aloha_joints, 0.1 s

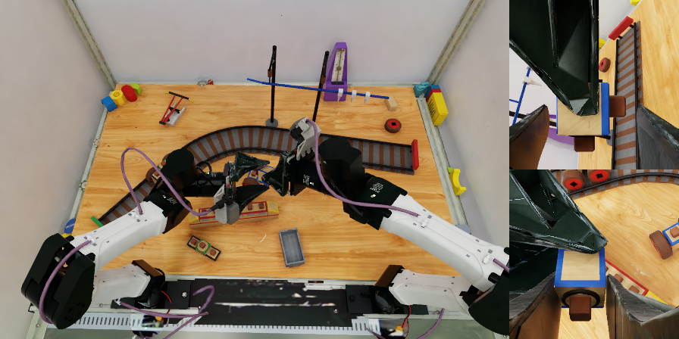R joints 49 65 56 -11 -7 22, 221 -3 264, 52 79 -32, 68 -62 -40, 31. L joints -34 67 33 32 56 61, 222 12 251, 1 -100 -1, -50 0 -86, 63. Camera -178 10 953, 51 3 -86, 2 -100 -2
[-0.595, 1.167, 0.575, 0.564, 0.974, 1.066, 0.73, 0.851, 1.128, 0.981, -0.190, -0.119, 0.385, 0.36]

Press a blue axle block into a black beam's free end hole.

[-0.492, 1.099, 0.542, 0.524, 1.077, 1.072, 0.73, 0.852, 1.134, 0.983, -0.189, -0.119, 0.386, 0.22]
